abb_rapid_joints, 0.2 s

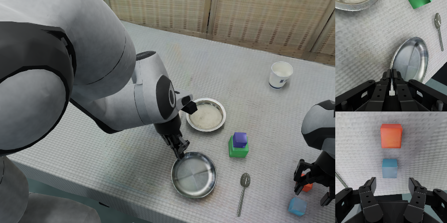R joints -14 0 5 -151 -1 127 -45, 316 -305 85, -40 4 -92, -14 -99 2, 58. L joints 9 4 -28 -154 -43 143 5, 329 70 66, -23 -39 -89, -45 -77 45, 4. Camera -5 1 812, 52 17 -84, 32 -95 1
T_ROB_R: MoveAbsJ [-13.6,0.3,4.5,-150.7,-1.3,127.4,-44.8], vmax, fine, tool0;
T_ROB_R: g_MoveTo 57.9;
T_ROB_L: MoveAbsJ [9.2,3.7,-27.6,-153.9,-43.1,142.5,4.8], vmax, fine, tool0;
T_ROB_L: g_MoveTo 3.9;

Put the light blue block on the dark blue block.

T_ROB_R: MoveAbsJ [-13.4,-0.1,4.8,-153.5,0.0,131.1,-45.0], vmax, fine, tool0;
T_ROB_L: MoveAbsJ [9.1,2.5,-28.0,-154.5,-44.5,142.3,5.3], vmax, fine, tool0;
T_ROB_L: g_MoveTo 0.1;
